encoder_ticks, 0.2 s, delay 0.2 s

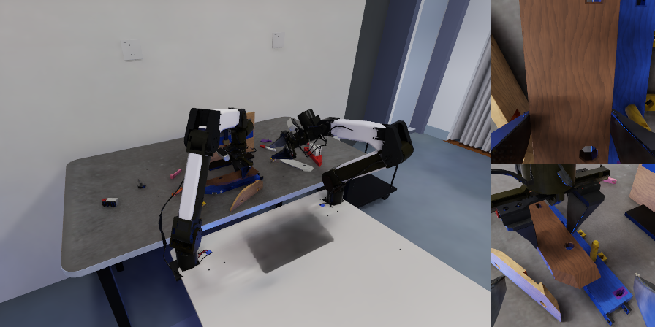R joints 12 40 31 -27 -41 -27, 208 -146 170, 45 75 -49, 86 -51 0, 87. L joints -53 119 105 -73 0 -142, 254 -21 83, -2 -2 -100, 100 1 -2, 54. Camera -577 430 666, 75 -43 -49, -50 -87 0
2179,2504,2399,1743,1584,1735,87,1450,3400,3238,1215,2050,431,54

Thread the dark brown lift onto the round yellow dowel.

2179,2504,2399,1743,1584,1735,88,1438,3413,3262,1194,2036,400,13
